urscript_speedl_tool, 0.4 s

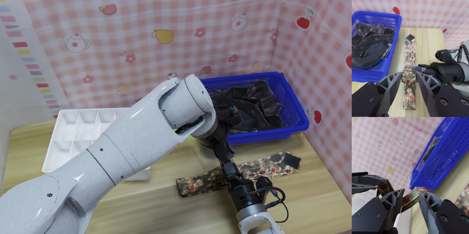R 141 685 405, -26 0 97, 43 89 12, 29. L 136 618 394, 49 86 13, 26 0 -96, 31. Camera 800, 0 78 63, 100 0 0

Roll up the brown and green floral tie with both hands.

speedl(in_tool([0.000, 0.001, 0.001, -0.01, -0.01, -1.52]), a=5) # right
rq_move(162) # right
speedl(in_tool([-0.053, 0.001, 0.003, 0.00, 0.00, 0.00]), a=5) # left
rq_move(188) # left
